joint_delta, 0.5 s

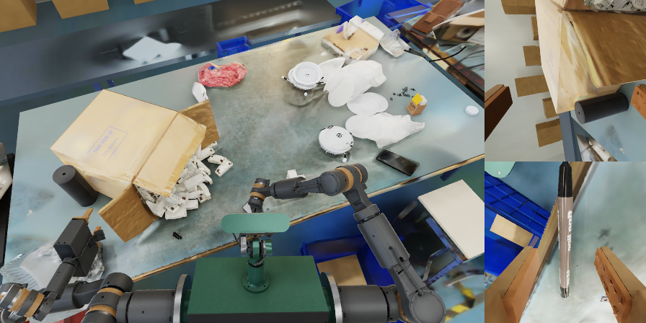R joints 44 113 123 70 -51 46 -62, 350 -42 40, 9 -11 -99, 74 67 0, 34. L joints -87 -11 -26 -144 76 -97 -134, 250 497 368, 94 0 -35, -35 1 -94, 72. Camera -121 19 1216, 57 1 -82, -1 -100 -2

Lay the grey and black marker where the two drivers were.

R492504490500498489505499
